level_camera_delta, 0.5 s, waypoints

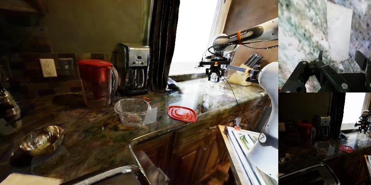R 625 258 963, 7 99 -13, 47 -15 -87, 70. Camera 366, 1 37 93, 100 -4 0

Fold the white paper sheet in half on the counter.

R532432482514497508518
